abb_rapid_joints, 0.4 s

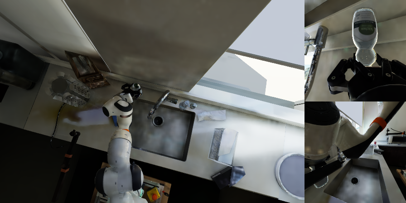R joints 15 28 3 -104 -84 148 108, 748 180 175, 73 -29 -62, 37 93 0, 65. Camera 449 -28 1356, 19 5 -98, 27 -96 0
MoveAbsJ [15.1,27.9,3.3,-103.5,-84.5,147.5,107.9], vmax, fine, tool0;
g_MoveTo 65.2;

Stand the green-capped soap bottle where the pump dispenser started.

MoveAbsJ [15.9,27.7,2.4,-104.1,-85.0,147.6,109.1], vmax, fine, tool0;
g_MoveTo 30.9;
